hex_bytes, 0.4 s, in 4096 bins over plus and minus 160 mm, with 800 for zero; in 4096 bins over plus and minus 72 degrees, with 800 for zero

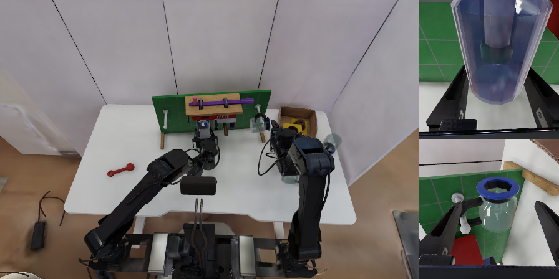R 269 863 639, -5 37 93, 9 93 -37, 91. L -30 894 667, -13 9 99, 99 -1 13, 61. Camera 992, 0 82 57, 100 0 0

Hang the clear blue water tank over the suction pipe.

8008008008008008000BA8128057FB800800800CCF
